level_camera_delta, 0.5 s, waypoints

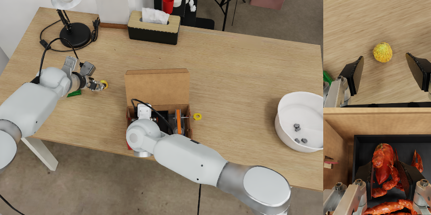R -64 1002 492, -2 84 54, 100 0 3, 34. L -260 994 664, 27 82 51, 89 0 -46, 57. Camera 1049, 0 88 48, 100 0 0

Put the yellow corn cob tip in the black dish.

R502503499499500500466 L505523509500500500501
